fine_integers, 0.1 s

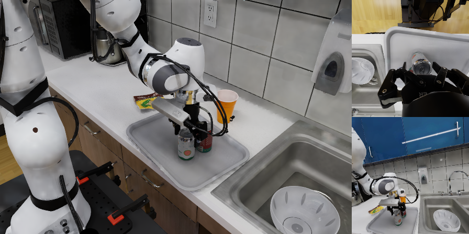R 416 -76 82, 0 0 -100, 0 100 0, 88. Camera -140 -603 724, 56 59 -58, 72 -69 0
41564,-7585,8203,4,-31378,25,8780

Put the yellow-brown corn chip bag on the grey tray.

41664,-7581,9364,-22,-31360,16,8771
